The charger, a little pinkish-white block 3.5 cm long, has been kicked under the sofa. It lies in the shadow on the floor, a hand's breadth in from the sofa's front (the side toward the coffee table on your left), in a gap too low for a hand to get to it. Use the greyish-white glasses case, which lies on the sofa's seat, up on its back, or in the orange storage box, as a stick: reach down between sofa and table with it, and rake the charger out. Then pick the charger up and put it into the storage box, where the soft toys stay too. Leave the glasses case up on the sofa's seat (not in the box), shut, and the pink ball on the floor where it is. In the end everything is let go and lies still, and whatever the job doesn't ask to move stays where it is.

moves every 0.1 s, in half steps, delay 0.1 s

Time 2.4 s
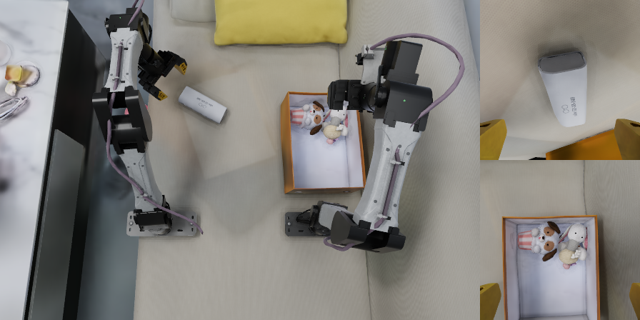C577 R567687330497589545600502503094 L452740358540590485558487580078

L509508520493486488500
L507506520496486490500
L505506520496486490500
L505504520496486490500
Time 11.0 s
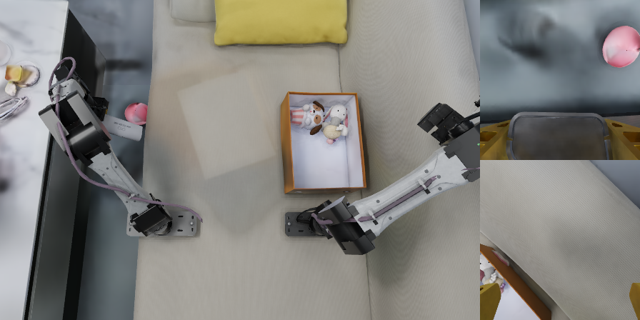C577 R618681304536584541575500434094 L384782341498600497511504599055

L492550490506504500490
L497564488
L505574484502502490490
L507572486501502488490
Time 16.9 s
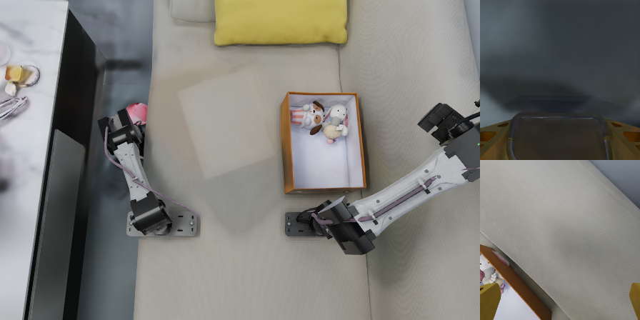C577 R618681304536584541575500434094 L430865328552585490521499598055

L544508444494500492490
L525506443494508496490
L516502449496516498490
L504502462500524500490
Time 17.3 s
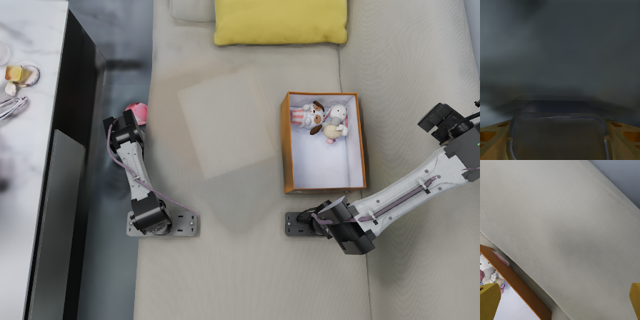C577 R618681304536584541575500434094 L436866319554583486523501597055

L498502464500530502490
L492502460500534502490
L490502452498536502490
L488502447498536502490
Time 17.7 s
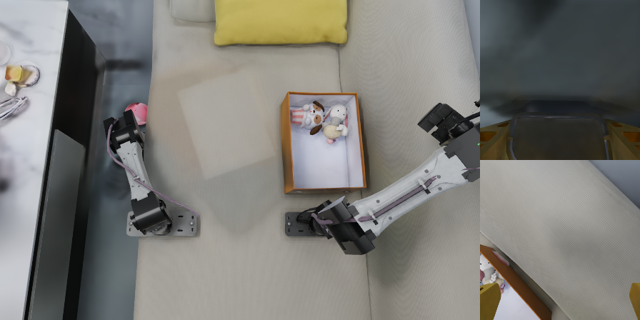C577 R618681304536584541575500434094 L436866314552583480537500593055

L485502445498536502490
L483502445498538500490
L483500445498538500490
L482502447498540502490
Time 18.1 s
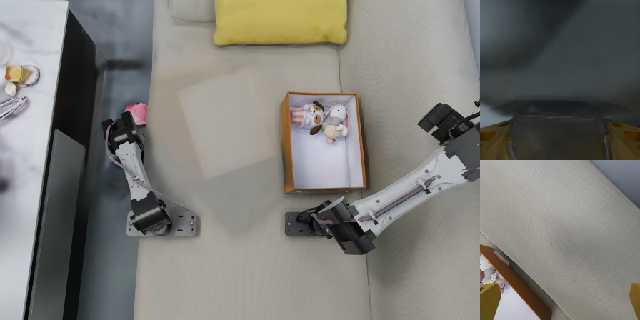C577 R618681304536584541575500434094 L434866308548583473551499586055

L483502445496542502490
L482502451496544502490
L482500449496546502490
L482500447496548502490
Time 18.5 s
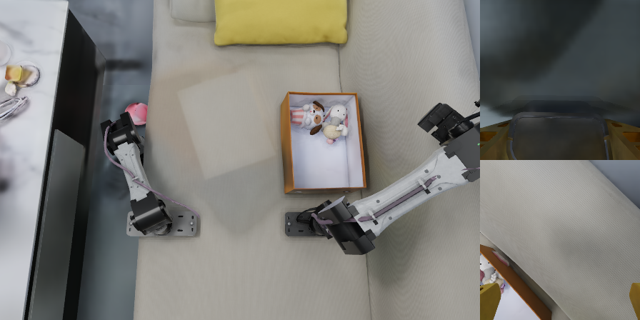C577 R618681304536584541575500434094 L432866302542584465566498575055

L480500447494548502490
L476502455496550502490
L474502457496550502490
L474500455496550502490
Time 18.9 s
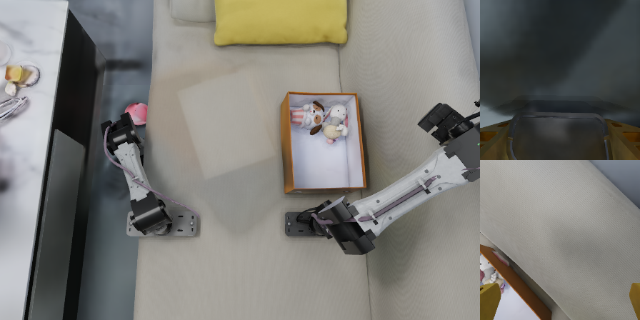C577 R618681304536584541575500434094 L429866296534583456581498559055

L472500455496550502490
L468500459496550502490
L462500464496550504490
L450500466498542504490
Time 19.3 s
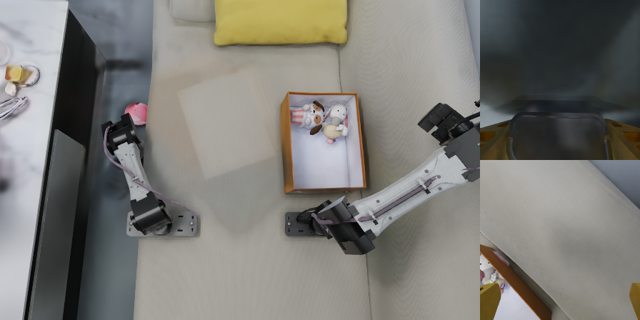C577 R618681304536584541575500434094 L427866291524583450592498540055

L438500467496536504490
L449496476496526504490
L465492488496520504490
L482474495498512504490
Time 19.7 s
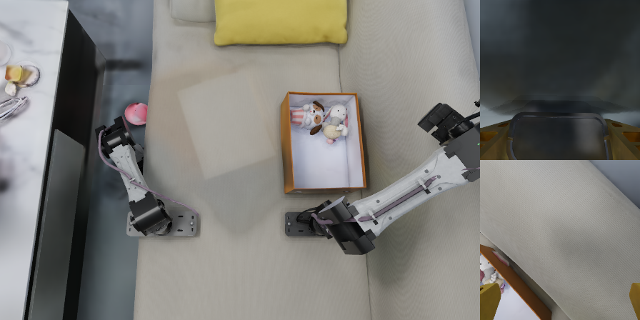C577 R618681304536584541575500434094 L421866287518583447596498529055

L484456501498502504490
L482430507498496504490
L475416523502492508490
L473438531504494508490
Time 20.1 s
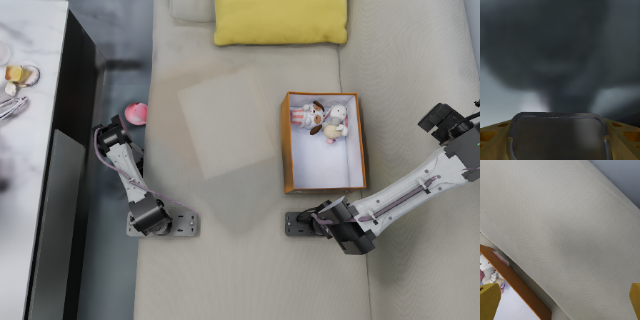C577 R618681304536584541575500434094 L422857283520581445596497529055

L475468531506496510490
L485488517502496508490
L490492508500496506490
L488492511500498506490
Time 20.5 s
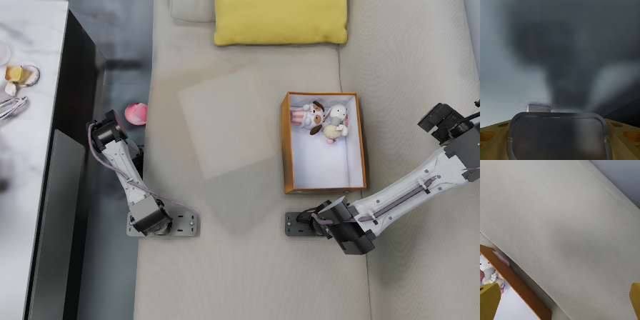C577 R618681304536584541575500434094 L420854285519583447595498530055

L487492513500498506490
L487492513
L489494513
L492496506
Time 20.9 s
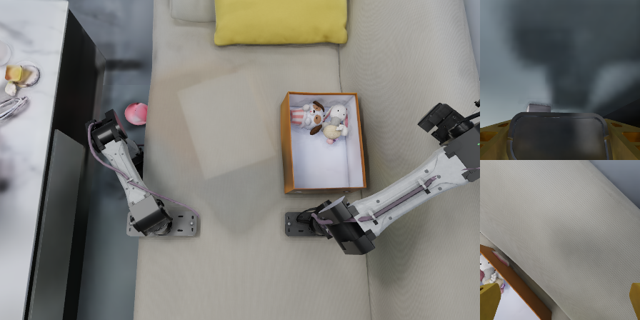C577 R618681304536584541575500434094 L419853287518583448595499531055

L496496498
L500498496
hold
hold
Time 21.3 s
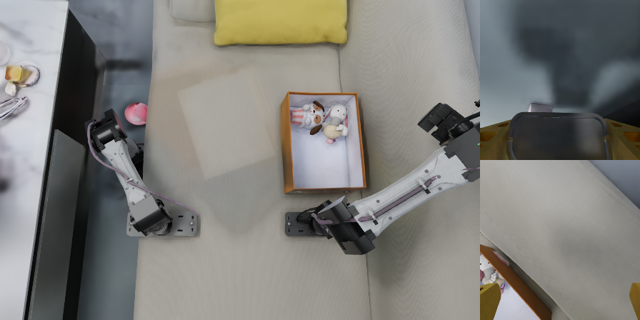C577 R618681304536584541575500434094 L419853287518583447595500531055

hold
L484476509502498500490
L469452515504496502490
L443422533510494504490
L428406539512494503490
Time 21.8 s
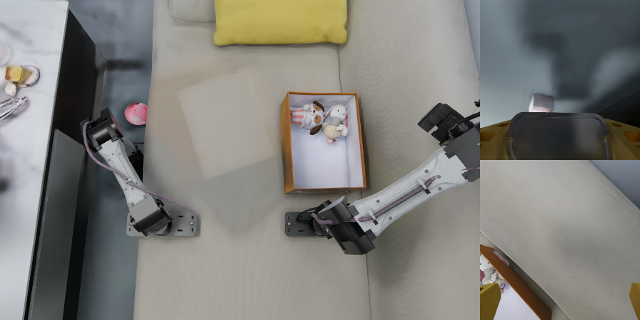C577 R618681304536584541575500434094 L416846288519583448594500535055

L422396544514494503490
L422394542514496503490
L432392539512498503490
L438390537512500501490
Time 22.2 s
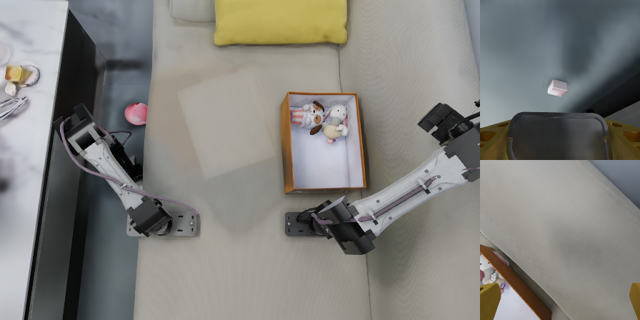C577 R618681304536584541575500434094 L403827295520587455591501541055

L448384536512500501490
L454380536512500501490
L464376536510500502490
L472376537512500501490
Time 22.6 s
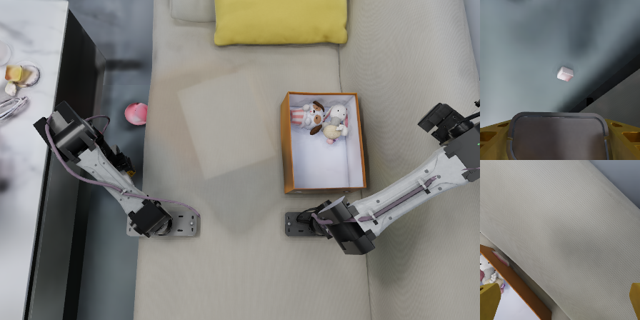C577 R618681304536584541575500434094 L395805300520588457590501543055

L480376539512502503490
L484372541514502503490
L494370542512502503490
L500370546514502503490
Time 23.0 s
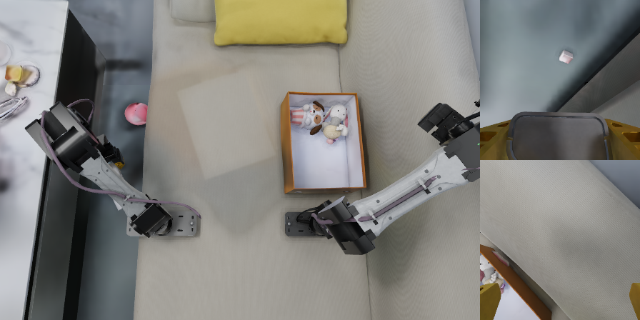C577 R618681304536584541575500434094 L394782302520588457590500543055

L512372553514498505490
L525372555514494505490
L545384556514482503490
L557396555512472503490
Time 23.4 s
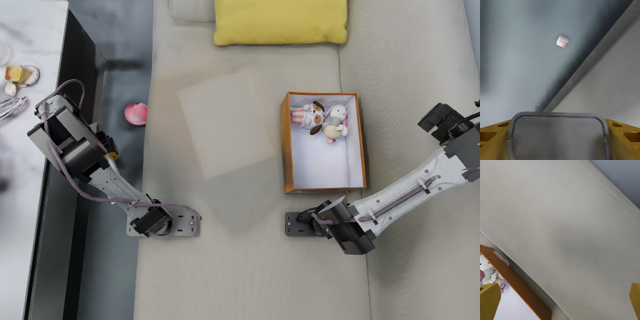C577 R618681304536584541575500434094 L398760305520589459590501544055

L568424551510462502490
L574446549510458502490
L580468544508452500490
L590480536506448496490
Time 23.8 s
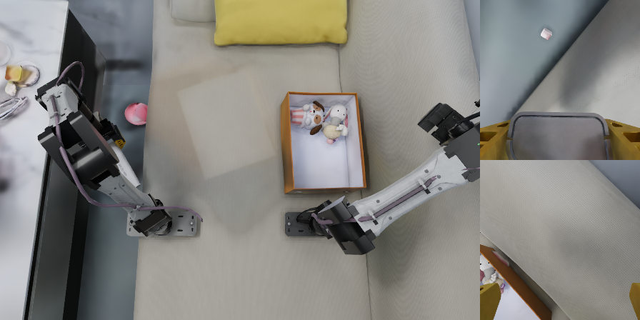C577 R618681304536584541575500434094 L408749310524590464581502559055

L599494526502446492490
L603500521500444490490
L603504525502442492490
L603504527502442492490
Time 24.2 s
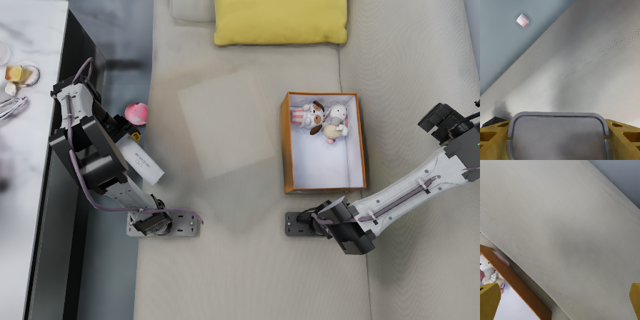C577 R618681304536584541575500434094 L423748312532590470565502576055

L605502525502442492490
L605500525500440490490
L597510524497444486490
L587520520495450484490
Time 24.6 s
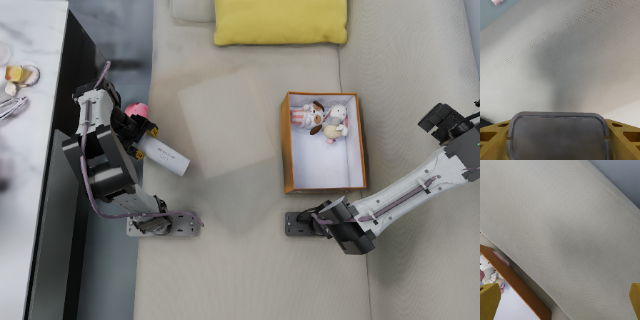C577 R618681304536584541575500434094 L437749314538590480544502590055

L567520515495462484490
L551524512495472484490
L537524514499482484490
L531526513499488484490
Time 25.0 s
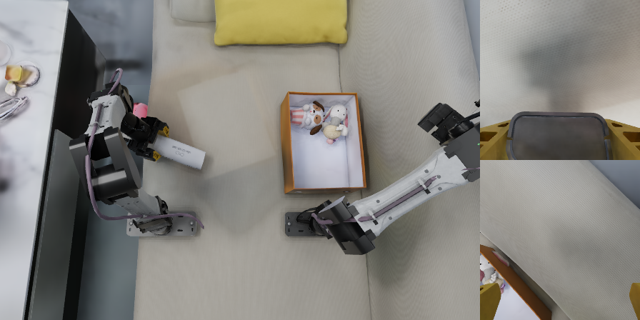C577 R618681304536584541575500434094 L443754314544588484529503596055

L528526509499492484490
L528528507497494484490
L524522505497496486490
L522522505497498488490
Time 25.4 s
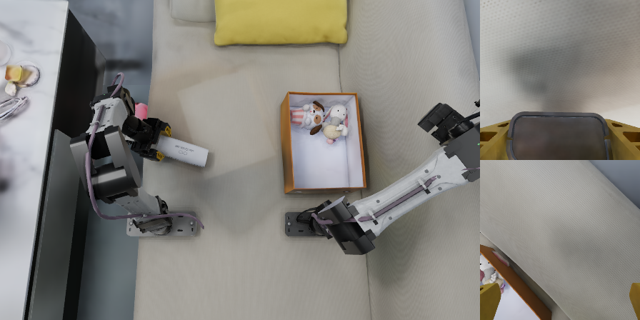C577 R618681304536584541575500434094 L445756314547587486526502597055

L520524507497500488490
L520528505497500488490
L520528503497500488490
L520522503498500490490
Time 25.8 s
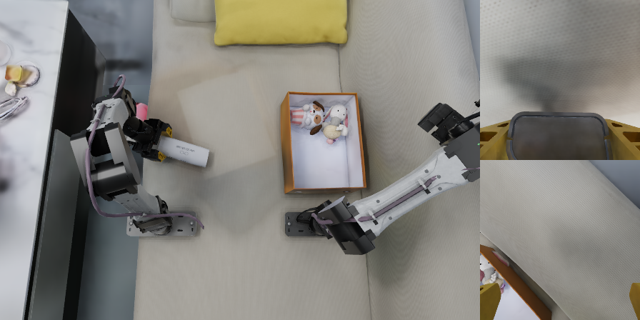C577 R618681304536584541575500434094 L445759315548587486526502597055

L518516505498500490490
L518512505498500490490
L518512505498500490490
L516512507500500490490
L516512507500500490490
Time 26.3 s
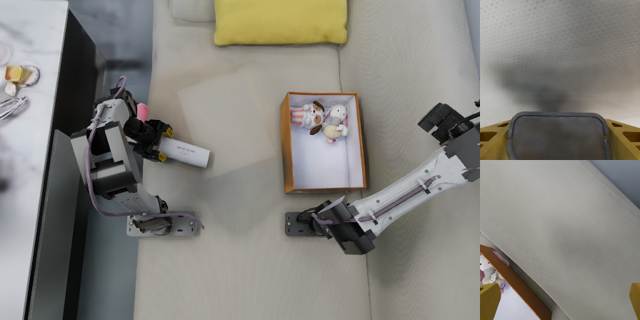C577 R618681304536584541575500434094 L446760315549586485526502597055

L514508505500500492490
L508504504
L504502502
hold
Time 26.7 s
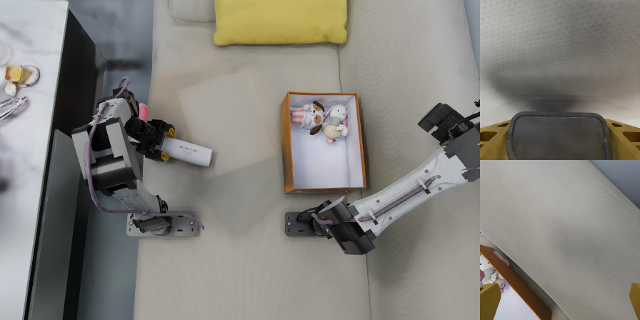C577 R618681304536584541575500434094 L447761315551585485526502597055

hold
hold
hold
hold
L500500500500500500517
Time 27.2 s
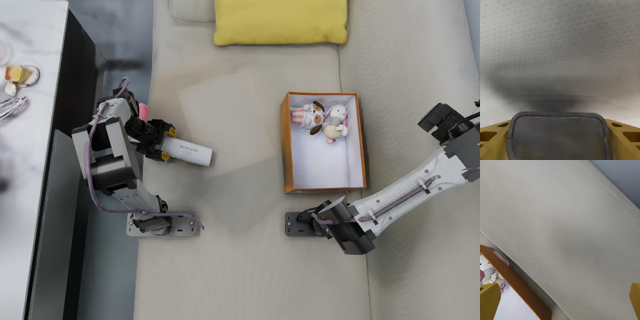C577 R618681304536584541575500434094 L447761315552584485525501597055

L500500500500500500517
L500500500500500500515
hold
hold
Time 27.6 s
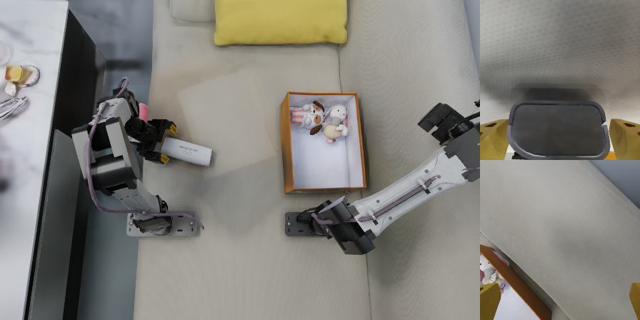C577 R618681304536584541575500434094 L448761315552584486525501597071

hold
L476482505
L454462510
L427442523
L406432538510504506500
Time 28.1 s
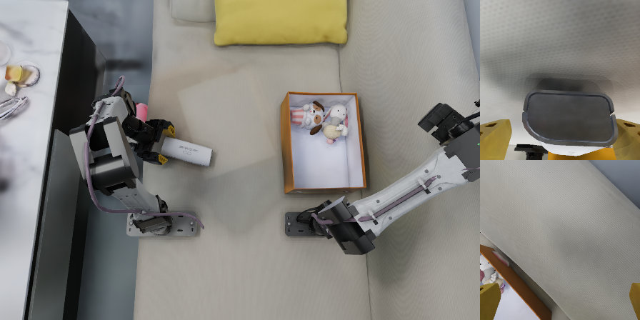C577 R618681304536584541575500434094 L444756315554582483523504597071

L401450523510506508500
L400472507510506510500
L403492486507506512500
L403500476505506512500
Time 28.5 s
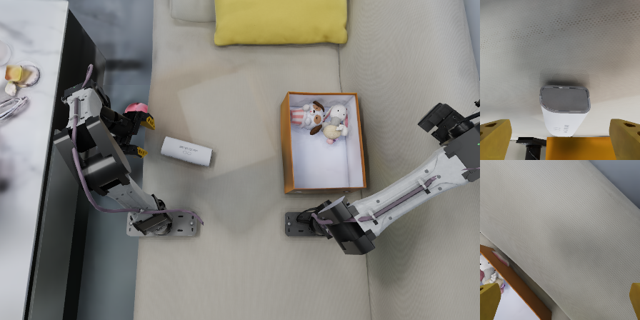C577 R618681304536584541575500434094 L430750317554583487521501598071

L403502472505506512500
L403504470503506512500
L404510466503506512500
L408516462503506514500
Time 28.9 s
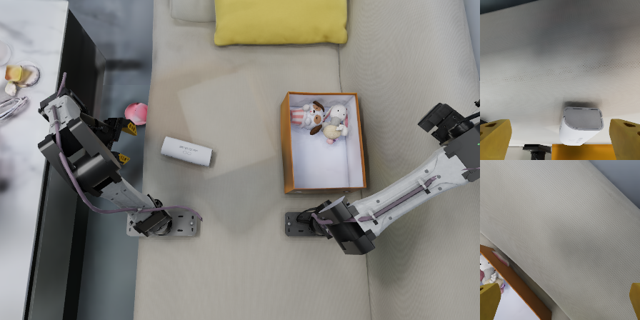C577 R618681304536584541575500434094 L417752312552585489519501598071

L416526456503506514491
L420536454503506514491
L438548447501506512495
L455560440498506510500
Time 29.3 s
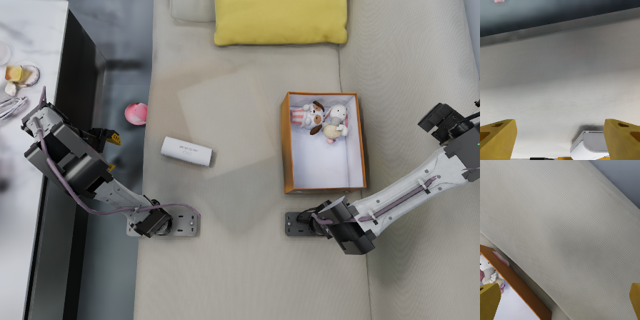C577 R618681304536584541575500434094 L405757307547588493517499599063

L477566435496506508500
L487570435496504506500
L493570434494504504500
L497570436494502504500
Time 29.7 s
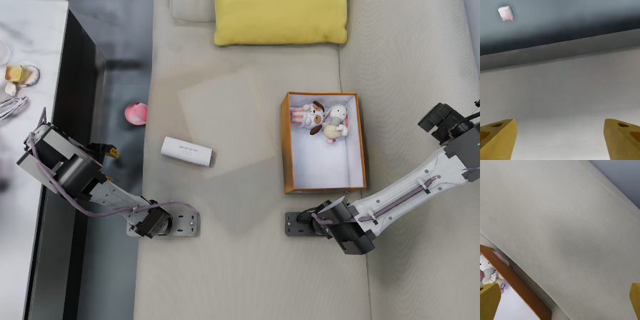C577 R618681304536584541575500434094 L402769298544589494516499599063

L497570438494502506500
L499568438496502506500
L501568436494502504500
L501570436494502504500
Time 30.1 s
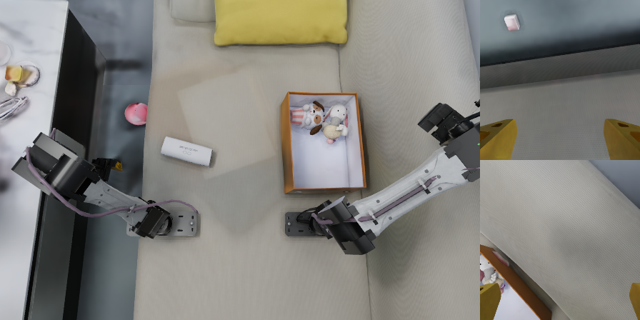C577 R618681304536584541575500434094 L402782290541591496514498599063

L501570438494502504500
L503570438494502504500
L505568438494502504500
L509570440494502504500
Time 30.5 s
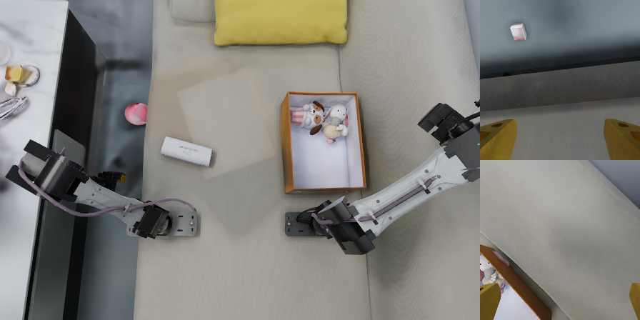C577 R618681304536584541575500434094 L403794282538592497512498599063

L511570439494504502500
L513570441494504502500
L513570443496502502500
L515570443496502504500
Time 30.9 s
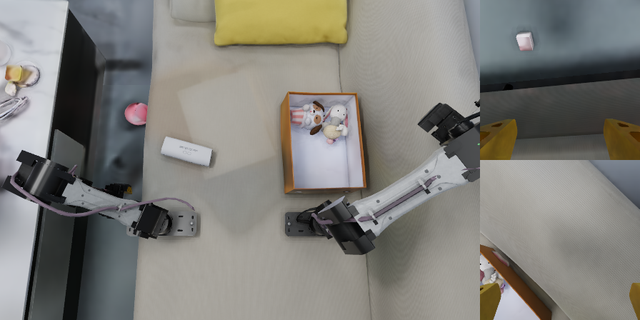C577 R618681304536584541575500434094 L404807275536593498510498599063

L518570445496502502500
L522568447494504502500
L522570449494504502500
L522570451494502502500
